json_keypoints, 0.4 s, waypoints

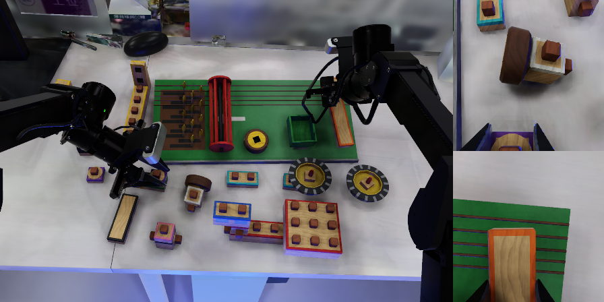R 601 -220 87, 57 9 -82, 21 -98 3, 31. L 392 125 37, -6 -76 -65, -100 8 -1, 30. Camera -1 -2 701, 57 1 -82, 8 -100 4
{"right": {"points": [532.8, -230.8, 184.5, 596.0, -194.7, 85.8, 606.5, -244.3, 87.3]}, "left": {"points": [398.9, 216.4, 114.8, 367.0, 127.1, 37.1, 417.0, 123.0, 37.4]}}

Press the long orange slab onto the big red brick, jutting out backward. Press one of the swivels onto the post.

{"right": {"points": [532.8, -230.9, 184.5, 599.2, -209.7, 86.3, 603.3, -229.3, 86.9]}, "left": {"points": [395.5, 217.7, 96.6, 375.6, 131.7, 14.7, 395.5, 130.1, 13.9]}}
